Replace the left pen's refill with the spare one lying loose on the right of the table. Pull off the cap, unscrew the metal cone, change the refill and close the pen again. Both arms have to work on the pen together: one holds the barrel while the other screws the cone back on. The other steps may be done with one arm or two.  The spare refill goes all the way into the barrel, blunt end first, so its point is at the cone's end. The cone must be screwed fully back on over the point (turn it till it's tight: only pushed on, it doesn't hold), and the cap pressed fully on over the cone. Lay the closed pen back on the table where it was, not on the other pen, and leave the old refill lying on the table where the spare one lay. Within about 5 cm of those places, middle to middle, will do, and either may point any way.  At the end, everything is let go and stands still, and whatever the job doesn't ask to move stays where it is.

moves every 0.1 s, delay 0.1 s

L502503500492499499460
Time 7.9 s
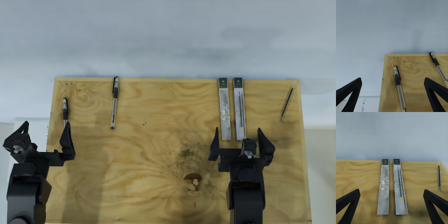C577 R541689285504537593600497496099e548684164 L425685290503534594600500497099e412685170

R499497501 L502507500484497499460
R499497501 L506499504481495498460
R499498501 L511495506478494497472
R499498501 L515497507477495497488
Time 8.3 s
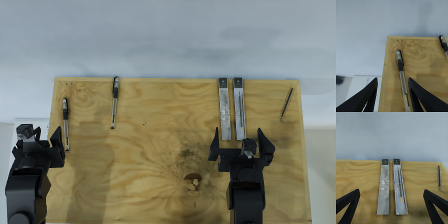C577 R541689285504537593600497496099e548684164 L425692287497565576600500504039e415685177

R499498501 L514499506476496497500
L510502506479496498500
L509505507483496498500
L508507504490499498500e498496519
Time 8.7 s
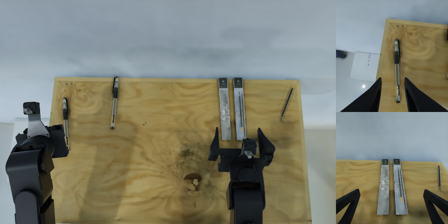C577 R541689285504537593600497496099e548684164 L428691287494585552599501511036e420685190

L506504505e495498508
L501503502
L497503502
L497503502
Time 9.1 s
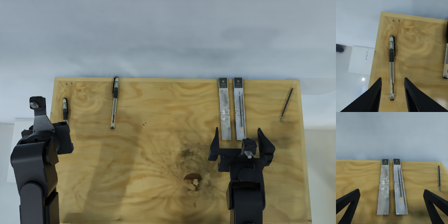C577 R541689285504537593600497496099e548684164 L431692288495586550599500510036e420684193

L497503502
L498501502
hold
hold
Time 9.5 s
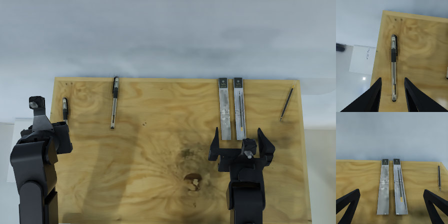C577 R541689285504537593600497496099e548684164 L430693288495587549599500510036e420684193

hold
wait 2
L500508503
L500516506
L499522505
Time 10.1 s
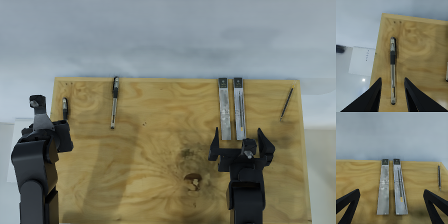C577 R541689285504537593600497496099e548684164 L430695290495586551599500510036e420684194

L500520503
L499516502
L499513501
L499511500e493499500
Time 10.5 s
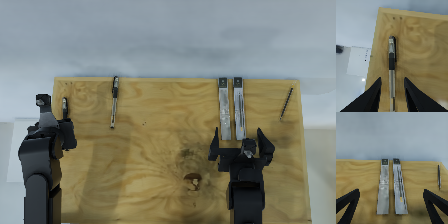C577 R541689285504537593600497496099e548684164 L430701292495586550600500510036e419684194

L499507499e492499500
L498507499
L500507499
L501510498
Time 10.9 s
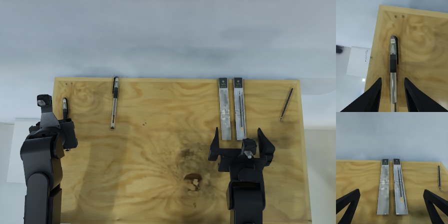C577 R541689285504537593600497496099e548684164 L430703292495586550599500510036e418684194

L502511497
L501508497
L502505496
L502504496
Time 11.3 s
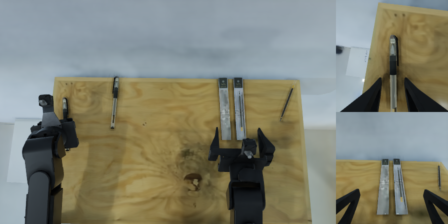C577 R541689285504537593600497496099e548684164 L430704293495586550599500510036e418684194

L502504497
L502504496
L502503496
L502503497
L501502498
hold
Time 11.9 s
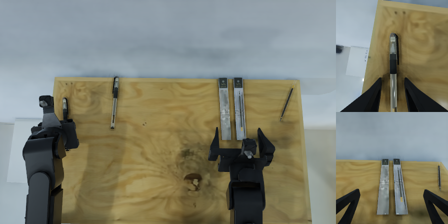C577 R541689285504537593600497496099e548684164 L430705292495586550599500510036e418684193

hold
R500500500500500500460 L500501499500499500464
R500500500500500500460 L500501499500499500464
R500500500500500500460 L500501499500500500479
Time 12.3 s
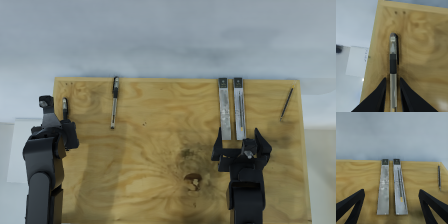C577 R541689285504537593600497496064e548684164 L429705292494586550599500512010e418684193

R500500500500500500463 L501500500500500500491
R500500500500500500478 L500501499499500500491
R500500500500500500493 L501501500500500500491
L500500500
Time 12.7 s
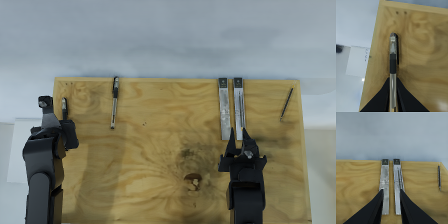C577 R541689285504537593600497496025e548684164 L429705292494586550599500511010e418684193

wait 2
R494496499499497499500 L502487496
R487491497497495499500 L503473493501501500491
R479483495496491498500 L511466496512510504491
R474477494496489497500 L519462502524519509491
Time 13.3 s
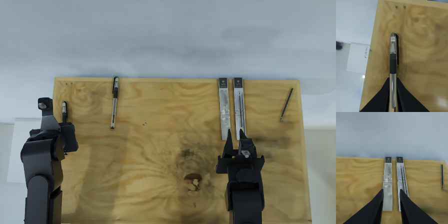C577 R537688283499543590600497503025e549684165 L432700290496584554600501506010e416684190

R473471495497488496500 L520473499525521511491
R471469495497487497500 L515481499523521512491
R470469495497487497500 L516484500523521512491
R472470494497487496500 L518483501524521511491
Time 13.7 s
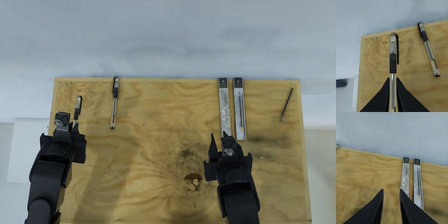C577 R525679280486552584598494520025e551684170 L441692290507560580596517478010e408684183

R470470494497487497500 L518486499522521511491
R472470494497488497500 L518487500522521512491
R470471494496487497500 L518488501523521512491
R470471494496487497500 L519491500522521512491
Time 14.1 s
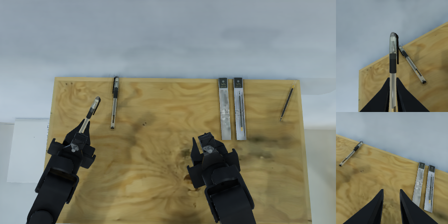C577 R513670277474561575592494538025e553683179 L451685290528530591582541461010e397681181

R470472495496487497500 L518497500520521513491
R468474495496486497500 L518495502521521513491
R467480499495485497500e506487545 L517491505522521512491
R465485502494484497500e508483548 L517490506522520512491
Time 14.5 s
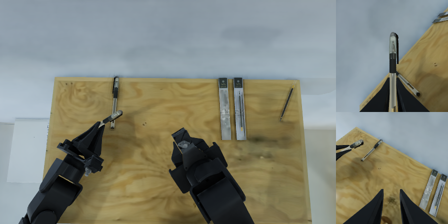C577 R500661274462568563583496555025e553680194 L461683288554507584561566455010e390677186

R470499508494484494500 L516491506523520512491
R477512514492485494500 L517492506522520512491
R480522515490487495500e517477536 L515493507522519512491
R485521517492489494500e521474536 L515491506523520512491
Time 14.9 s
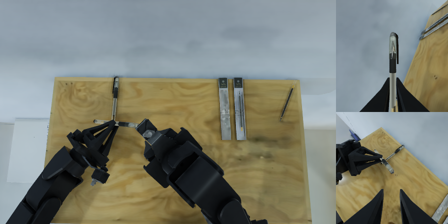C577 R487660277450574546567499574025e555674209 L470679287577490563538586467010e386673197

R495520514494492492500 L514493507521518512491
R494517512495495496500 L512494508519517511491
R495511506496497499500e509488513 L505496507511509506491
R499506504e510490510 L498499508503501503491
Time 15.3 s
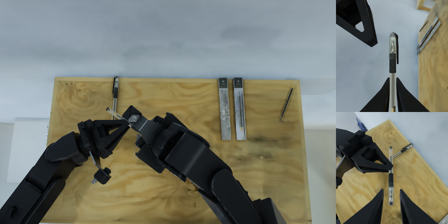C577 R483665280449578536560502580025e560668217 L477676288591486540522596484010e386670207

R506503503500500497500 L497499503
R504503503 L498498502
R503502503 L498497502
R502502502 L498497502
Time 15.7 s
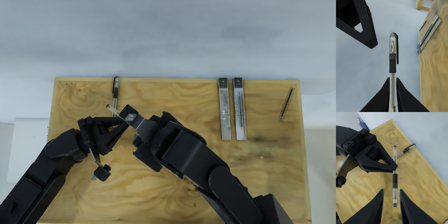C577 R484666280451579536560500580025e561667219 L477677288591486540522596484010e386669208

R502501502 L498498502
R502501501 L497498502
R502500501 L498497502
L499498501
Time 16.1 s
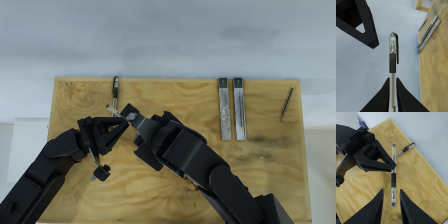C577 R484666281451580536560500580025e561667219 L476677289591487540521597484010e386669209

hold
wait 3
R500506501
R500511501
R501515500e515491503
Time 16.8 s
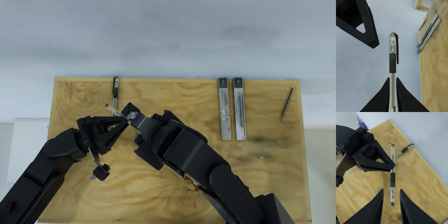C577 R484666282451579537560500580025e563666219 L476677289591487540521597484010e386668209

R501511499e518487507
R503511498499498497500
R499505500
R497508498
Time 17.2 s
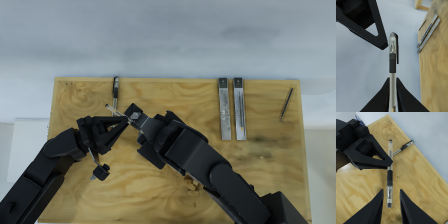C577 R485670282452579537561500579025e567663220 L476677289591487540521597484010e386668209

R498511498e509492504
R499512498e511489505
R503509498500499497500
R500502499
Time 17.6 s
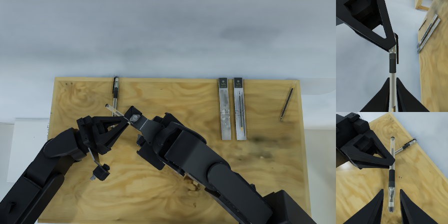C577 R486673282452580536560500580025e569661221 L476677289591487540521597484010e386668209

R497500499
R497500498
R497500498
R497500499
R497500499
R498499499
hold
R499500500500500500475
R499500500500500500475
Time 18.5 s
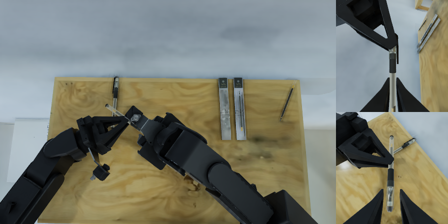C577 R485674281452580536560500580012e570660221 L476677289590487541521597484010e386668209

R500500500500500500489
R500500500500500500490
R500499500500500500490
R500499500500500500490
R505498497
R511496493
R521494485
R533490480e537486484
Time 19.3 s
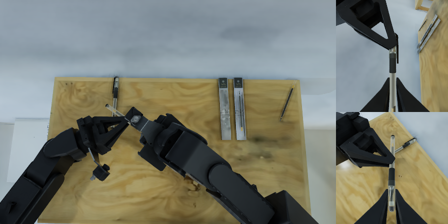C577 R487672280452580536559500581011e573660218 L476676288591486540521597485010e386668209

R530508471503503503490e539494467
R521526465506504505490
R504553451503503508490
R498560452505504510490
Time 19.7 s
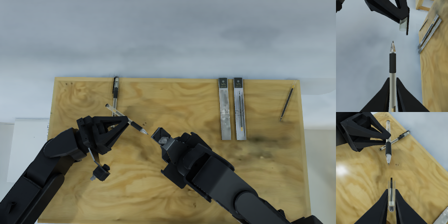C577 R495679270447571547565497576011e583661203 L476676288591486540521597485010e386668209

R500560457504505509490
R501560461502505507490
R503548477499503503490
R505539488496501499490
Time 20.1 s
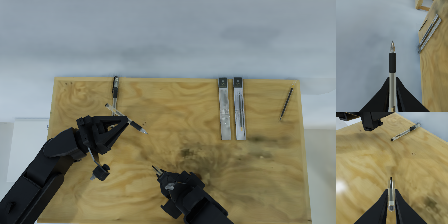C577 R494698256442560555569500572011e584667185 L476676288591486540521597485010e386668209

R503521498
R502515498
R500510497
R500507497
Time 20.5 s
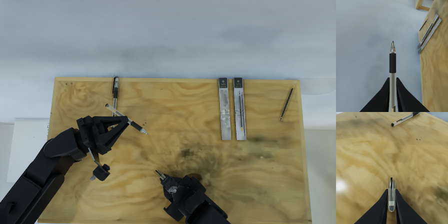C577 R495703256443561555570499572011e584667183 L476676289591486540521597485010e386668209

R500504497
R500504496
R500504496e498503494
R500504497
R500503498
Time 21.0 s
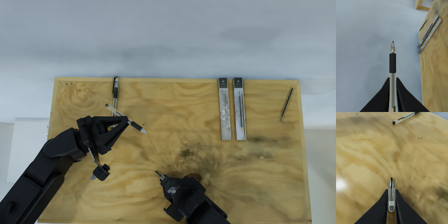C577 R495704256443561555569499573011e584668182 L476676289591486540521597485010e386668209

R499502499
R499502499
R499502499
R501502499
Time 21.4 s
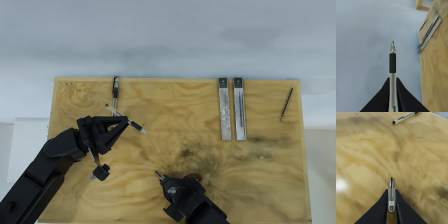C577 R494704256443561555569500572011e583668182 L476676289591486540521597485010e386668209

R501502499
R501502499
R501502499
R501502499
R501502499
hold
R501500499500500500526
R500499499500500500526
R500498500500500500521
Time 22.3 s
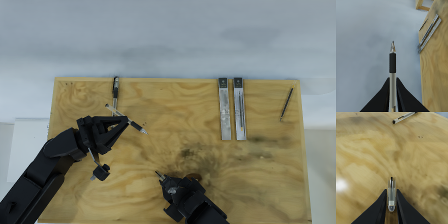C577 R495705256444561555570500572032e583668181 L476676289591486540521597485010e386668209

R499496501
R498485500
R498475500
R497459508499501509500
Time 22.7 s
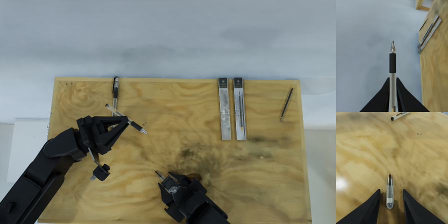C577 R496704255445564553570500572035e583668181 L476676289591486540521597485010e386668209

R496447516498504517500
R500444528497507523500
R500444533495509528500
R503447537495510528500
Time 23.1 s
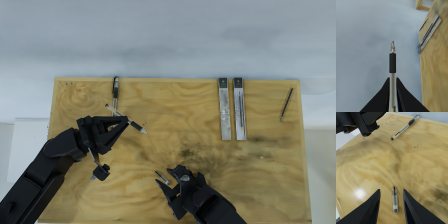C577 R495689260432551552571531563035e582668181 L476676289591486540521597485010e386668209

R499448535494510529500
R493457536495509525500
R489464537495508522500
R482479531498504513500
